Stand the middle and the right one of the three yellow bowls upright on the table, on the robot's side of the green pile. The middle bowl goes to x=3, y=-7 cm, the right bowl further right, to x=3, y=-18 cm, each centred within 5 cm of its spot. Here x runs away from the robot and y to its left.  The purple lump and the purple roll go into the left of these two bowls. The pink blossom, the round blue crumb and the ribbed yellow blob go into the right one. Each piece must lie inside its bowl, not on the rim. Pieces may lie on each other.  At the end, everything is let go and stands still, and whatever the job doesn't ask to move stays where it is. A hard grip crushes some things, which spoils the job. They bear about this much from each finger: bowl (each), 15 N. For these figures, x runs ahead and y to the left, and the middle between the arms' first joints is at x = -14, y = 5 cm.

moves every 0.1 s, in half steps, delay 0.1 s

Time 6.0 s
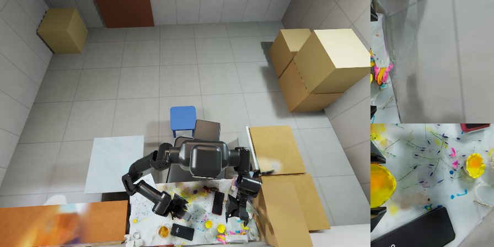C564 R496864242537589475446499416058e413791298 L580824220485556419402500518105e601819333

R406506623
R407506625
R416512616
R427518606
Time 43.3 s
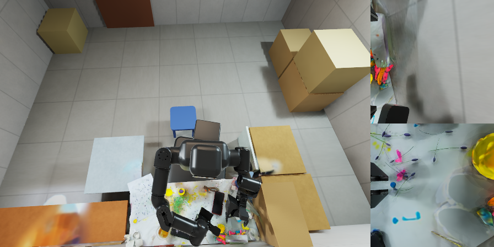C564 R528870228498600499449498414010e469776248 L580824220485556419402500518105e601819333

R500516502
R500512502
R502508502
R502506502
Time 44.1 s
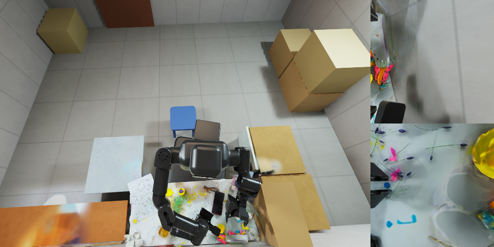C564 R529873228498600499449498414011e471777249 L580824220485556419402500518105e601819333

R508500495
R506500495
hold
hold
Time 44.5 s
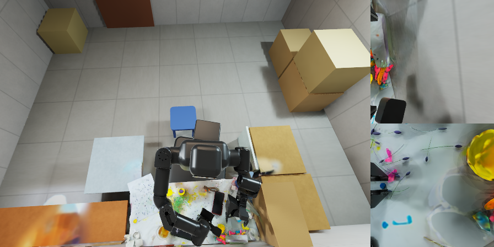C564 R530873227498600500449499414011e473777249 L580824220485556419402500518105e601819333

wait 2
R498502500
R498504500
R498502500498500500495
R498502500498500500495
R498502504500500500495
R498502504502500500495
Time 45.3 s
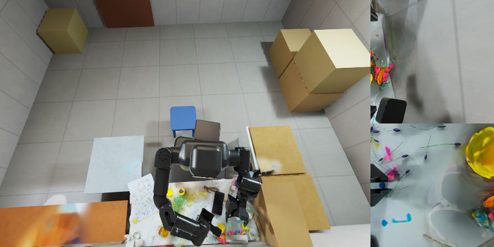C564 R530873227498600498449497414007e472777249 L580824220485556419402500518105e601819333

R498502504502500500495
R498502504502500500495
R500482504502500500507
R500462504
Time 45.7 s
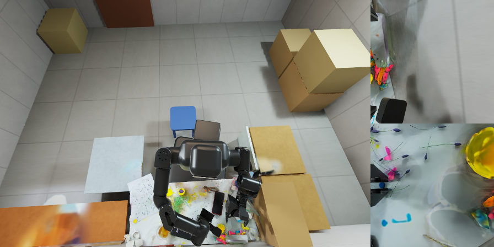C564 R530873227498600499449498414007e472776249 L580824220485556419402500518105e601819333

R502444496
R503440494
R503462494
R503484494
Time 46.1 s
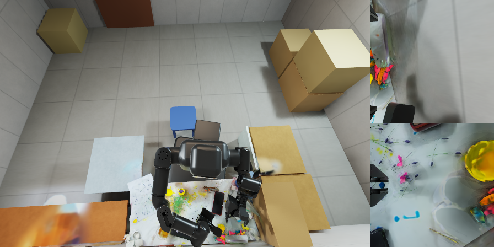C564 R530865228498600500449499414007e470774247 L580824220485556419402500518105e601819333

R500494498
R500496498
R500496498
R502496498
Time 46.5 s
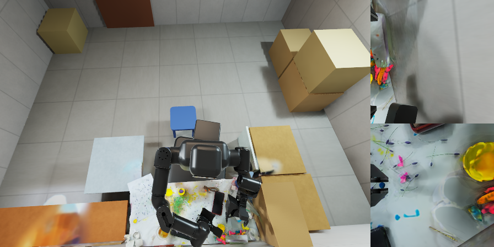C564 R530864228498600500449499414007e470773247 L580824220485556419402500518105e601819333

R502496498
hold
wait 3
R481500514
R463500528
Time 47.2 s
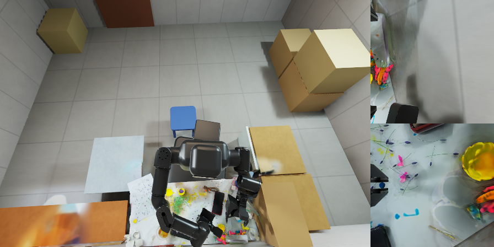C564 R530863228498600499449498414007e468773247 L580824220485556419402500518105e601819333

R431504554
R413504572
R397504587
R391504594
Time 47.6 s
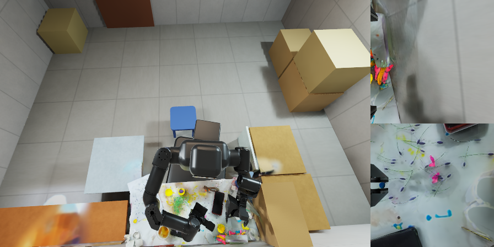C564 R516863237498600498449497414007e451775251 L580824220485556419402500518105e601819333

R388504598
R388504598
R388504596
R388504596
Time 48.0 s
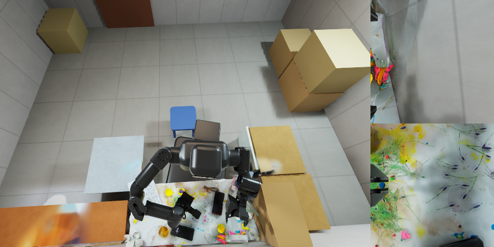C564 R494863254498600498449497414007e428775263 L580824220485556419402500518105e601819333

R395504594
R401502591
R423510573
R442520556
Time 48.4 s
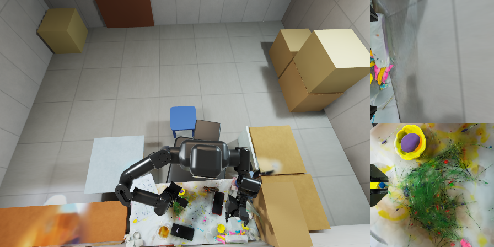C564 R474863270498600498450497414007e410772280 L580824220485556419402500518105e601819333

R470530535
R484536524
R495524513502502500514
R497510508502502500509
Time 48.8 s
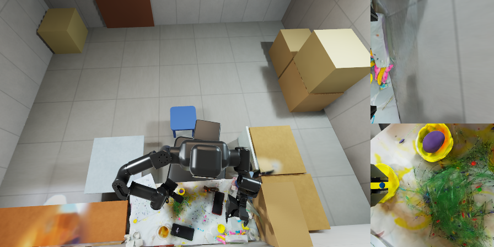C564 R468868275498600498449498414008e405771287 L580824220485556419402500518105e601819333

R500502504500500500506
R498502504
R500502504
R499502506
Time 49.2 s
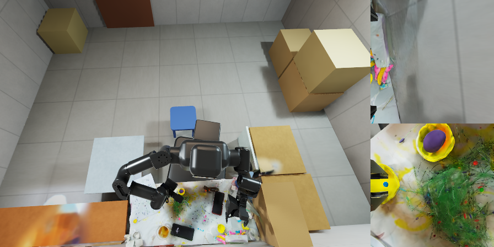C564 R467869276498600498449497414016e405771287 L580824220485556419402500518105e601819333

R500502504
hold
hold
hold
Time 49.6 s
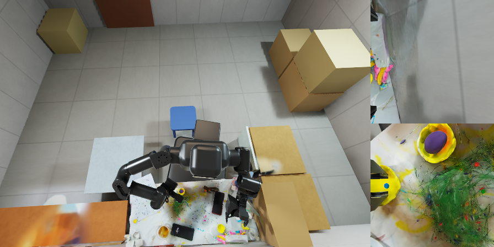C564 R467869276498600499449498414016e405771287 L580824220485556419402500518105e601819333

hold
R502482496
R503464492
R519464452500490500500
R532474418500480500500
R546478382498474498513
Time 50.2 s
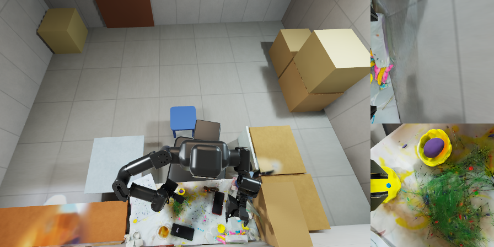C564 R470864273498600502453500412016e408770283 L580824220485556419402500518105e601819333

R551480370496472498513
R556484361496472500509
R556490365498472500500
R548498380498474500500e570456424
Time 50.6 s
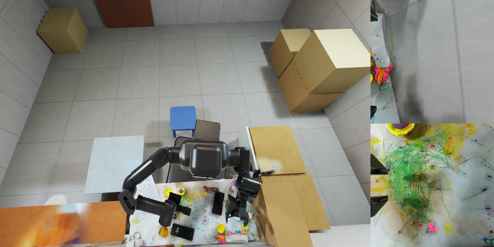C564 R480862250499600502472502404028e420769267 L580824220485556419402500518105e601819333

R538504399498478500500e564452437
R520506425498484502500
R512504444498490504500
R505502471
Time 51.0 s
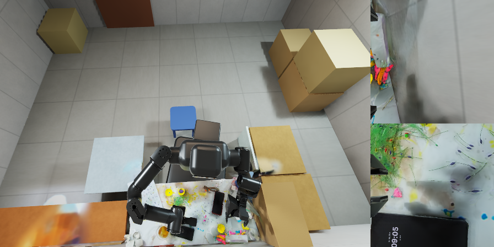C564 R488863233499600502486502401028e431762256 L580824220485556419402500518105e601819333

R503500488
R498498496
R498498496
R498498496
R500498496
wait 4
R502516500
R506534499
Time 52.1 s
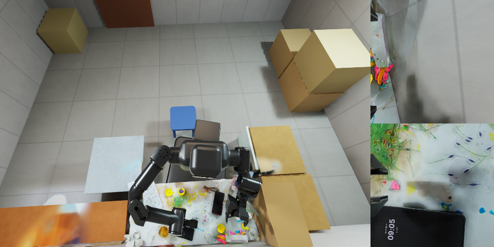C564 R488863230498600501487501401028e433762254 L580824220485556419402500518105e601819333

R507548505
R507552507
R503540506
R499530506
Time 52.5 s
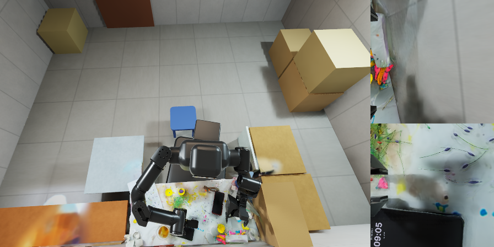C564 R490871229498600501487501401028e436766254 L580824220485556419402500518105e601819333

R498516504500500500495
R501508506500500500495
R501504506500500500494
R501504508502500500494
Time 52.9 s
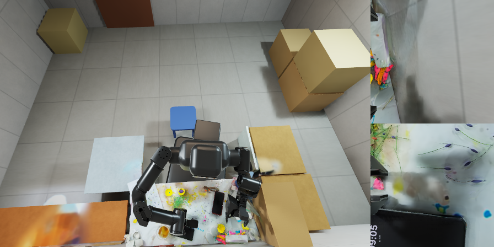C564 R489873229498600500487500401024e437767254 L580824220485556419402500518105e601819333

R501504508502500500494
R501504508502500500494
R501504508502500500494
R501504508502500500494
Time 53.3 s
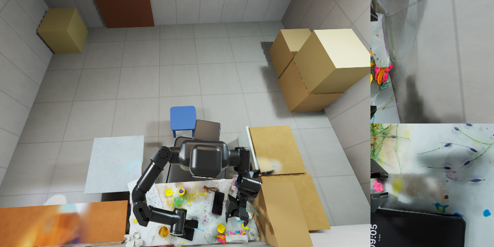C564 R490873229498600500487500401018e437767254 L580824220485556419402500518105e601819333

R499504508502500500494
R499504508502500500495
R499504508502500500495
R501484508502500500507
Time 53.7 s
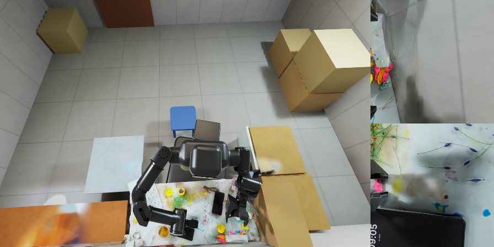C564 R490873229498600500486500401017e436767254 L580824220485556419402500518105e601819333

R501464508
R502446496
R501438488
R501460492
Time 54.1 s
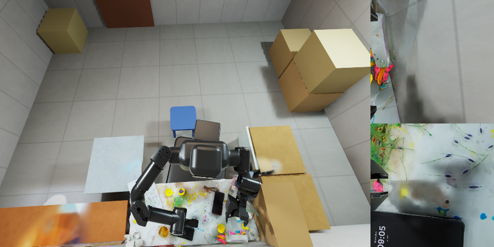C564 R490867231498600502486502401017e435765254 L580824220485556419402500518105e601819333

R501482492
R500496496
R499496494
R499496494
R499496494
R500498496
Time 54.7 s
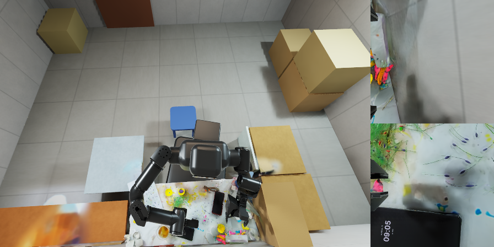C564 R490864230499600502487501401017e434763254 L580824220485556419402500518105e601819333

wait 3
R490498519500502500500
R480496540500506500500
R466498578502512500500
R459498603502514498500
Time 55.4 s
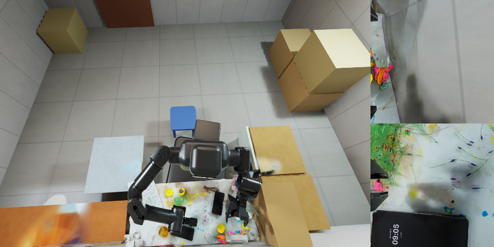C564 R487863235498600500483500401017e430763257 L580824220485556419402500518105e601819333

R449498626504518498500
R444496635504520498500e422512577
R444496633504518500500e428500578
R445496627504518500500
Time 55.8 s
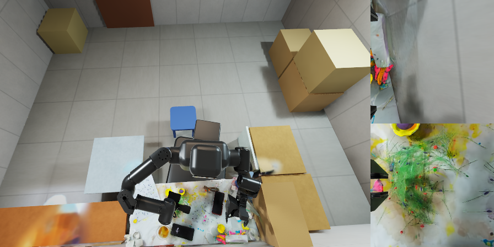C564 R476861257499600500471499404017e416767270 L580824220485556419402500518105e601819333

R460508601504514500500
R470518578504512500500
R485530548504506498500
R491536529
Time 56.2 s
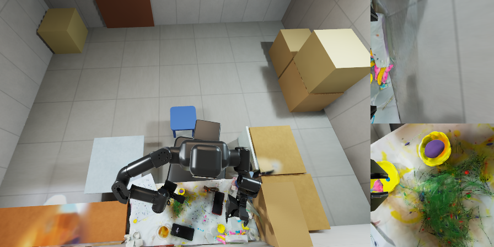C564 R468863273499600500462500408017e407767282 L580824220485556419402500518105e601819333

R498524516502500500514
R499510512502500502509
R503502506502500500506
R500502504
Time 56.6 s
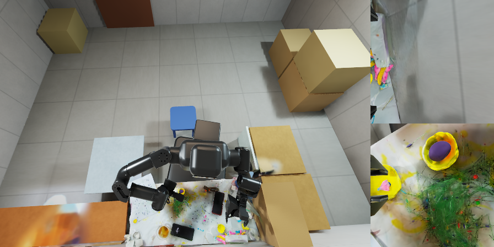C564 R468867276499600501462501408026e406768284 L580824220485556419402500518105e601819333

hold
hold
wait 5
R496482498
R493464495
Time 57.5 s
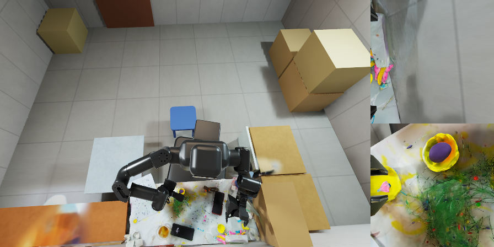C564 R467866276499600502461502408026e406767285 L580824220485556419402500518105e601819333

R466464467496512498500
R440476444494524497500
R408484425492534499516
R397486416492538499516
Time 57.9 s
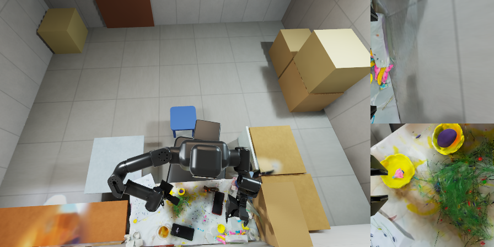C564 R459862271501600502452502412028e401762291 L580824220485556419402500518105e601819333

R388484411492540499512
R388484411492540497500
R386486410492540499500
R386486412492540499500
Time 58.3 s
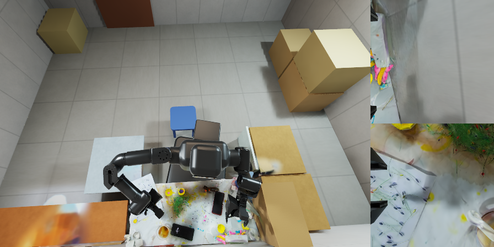C564 R438859255503600498430501428042e397755301 L580824220485556419402500518105e601819333

R386490410492540499500
R386496412494540499500
R401502422494534499500
R416506432494528499500
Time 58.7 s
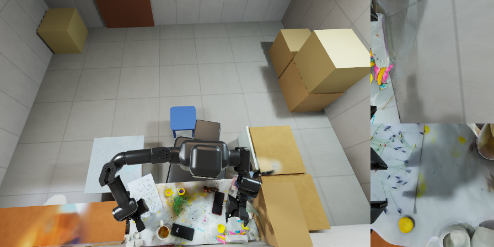C564 R417859239504600493414500450042e397754302 L580824220485556419402500518105e601819333

R441508452496520498500
R458508464498514498500
R482504482500508500500
R493500493e502510500
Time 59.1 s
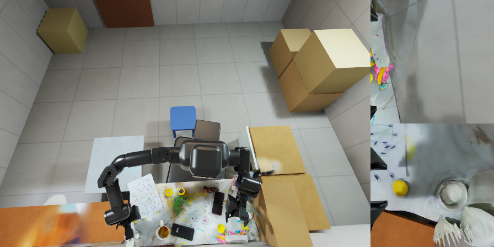C564 R405860231504599491408500461042e398755298 L580824220485556419402500518105e601819333

Re500508504
R504500500
hold
hold
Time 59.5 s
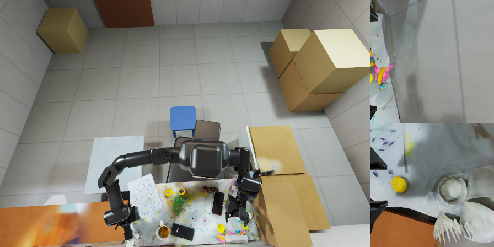C564 R405860230503599491407500462042e398756298 L580824220485556419402500518105e601819333

R504498498
hold
hold
hold
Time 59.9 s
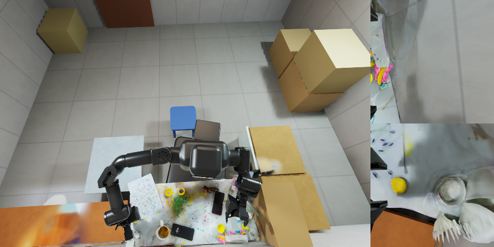C564 R405860230504599490407500462042e398757298 L580824220485556419402500518105e601819333

hold
R503518492
R506536483
R508548481
R504550483
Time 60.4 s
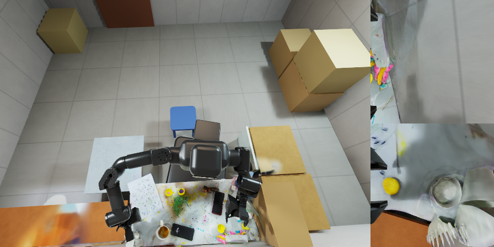C564 R407864228504599490407500462042e399758295 L580824220485556419402500518105e601819333

R501538490
R498524498
R496512502500500500494
R498506502500500500494
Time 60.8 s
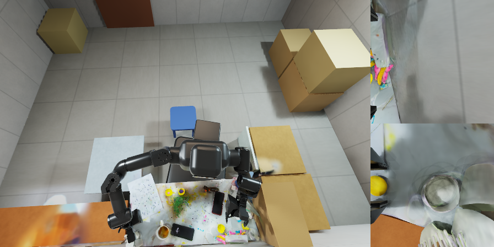C564 R407870226504599490407500462041e401762291 L580824220485556419402500518105e601819333

R498502502500500500488
R500504504500500500488
R502504504500500498488
R505504506502498498488
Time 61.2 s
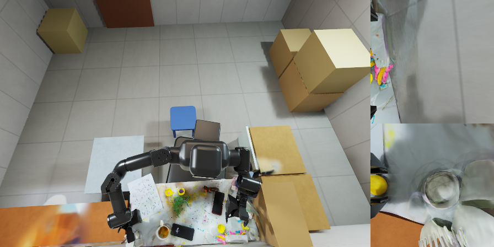C564 R406870225503599489407499462029e401762291 L580824220485556419402500518105e601819333

R507504505502498498488
R505504506502500500488
R505504506502500500494
R505504506502500498494
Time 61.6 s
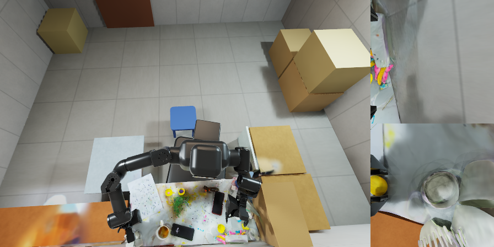C564 R406870225503599489407499462027e401762292 L580824220485556419402500518105e601819333

R505484508502500498494
R505464508502498498504
R498446498
R495438492
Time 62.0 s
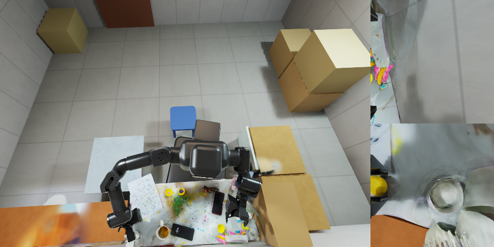C564 R407867227504600491408501462027e400760293 L580824220485556419402500518105e601819333

R497460492
R497482490
R497494494
R498496496
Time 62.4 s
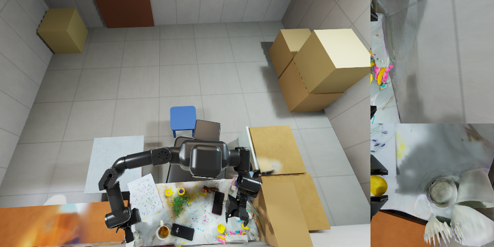C564 R407861227504599491408500461027e399758295 L580824220485556419402500518105e601819333

R498496496
R498496496
R498496496
R498498498
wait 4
R518500514
R535500528
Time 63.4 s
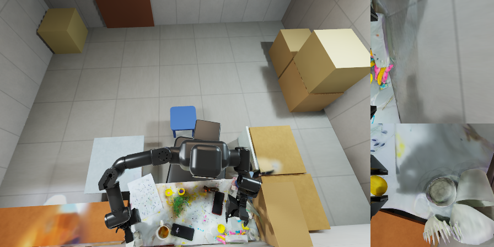C564 R407860227504599490408500462027e399757296 L580824220485556419402500518105e601819333

R566504557
R584504574
R604504590
R610504593
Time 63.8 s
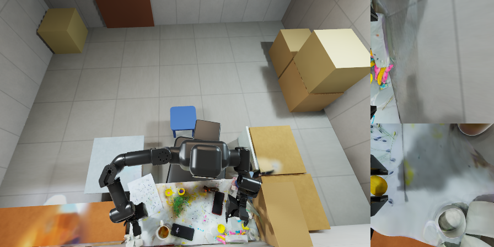C564 R420860237503599489407499462027e397756301 L580824220485556419402500518105e601819333

R613506597
R613506601
R613506603
R616506604
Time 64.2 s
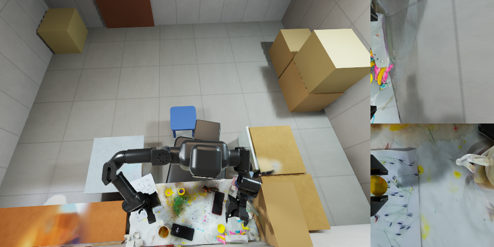C564 R441860254503599488407498462027e396756306 L580824220485556419402500518105e601819333

R609506601
R607506595
R582514576
R563524562506498497500
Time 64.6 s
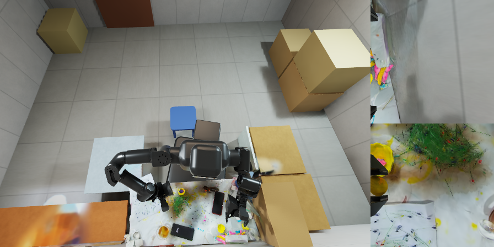C564 R461861270503599488407498462027e397760306 L580824220485556419402500518105e601819333

R532532537e510538495
R519538524e508536499
R505526512502502500514
R503512510502502500509
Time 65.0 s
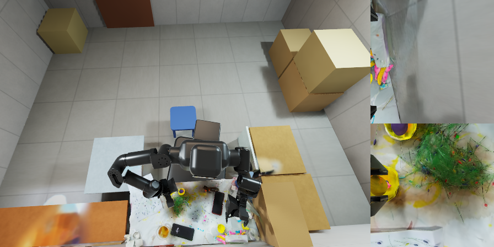C564 R467866275504599489408499461028e398766304 L580824220485556419402500518105e601819333

R502502504502500500506
hold
hold
hold
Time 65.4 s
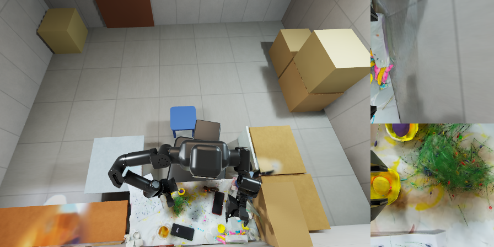C564 R468867276504599490408500462036e398766304 L580824220485556419402500518105e601819333

hold
R500484502
R498468502
R492442497498500500524
R483426496498500500524
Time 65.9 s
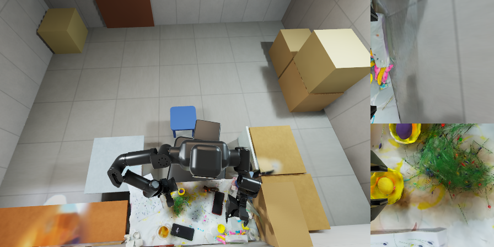C564 R467863277504600491408500462039e398764305 L580824220485556419402500518105e601819333

R473422495498500498518
R465424496498500500505
R469440495
R479456494
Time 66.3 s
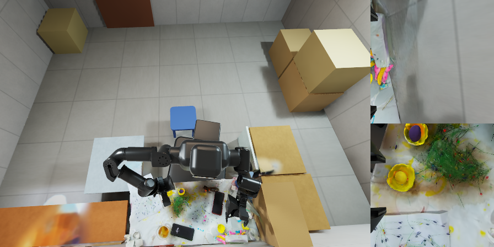C564 R462849277504600491407500462059e395754312 L580824220485556419402500518105e601819333

R490476497
R498490498
hold
hold
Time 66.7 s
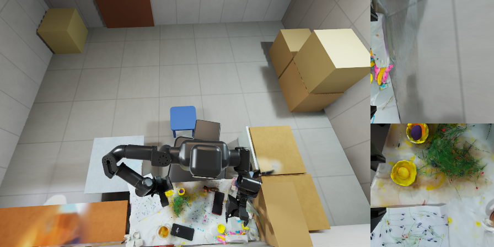C564 R460844277503599491407500462059e395750315 L580824220485556419402500518105e601819333

hold
hold
hold
hold
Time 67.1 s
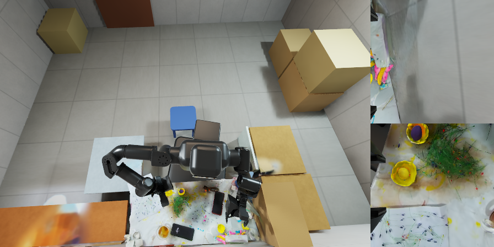C564 R460844277504599491407500462059e395750315 L580824220485556419402500518105e601819333

hold
hold
hold
hold
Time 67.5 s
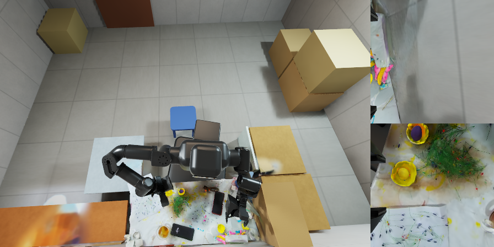C564 R460844277504599491407500462059e395750315 L580824220485556419402500518105e601819333

hold
hold
hold
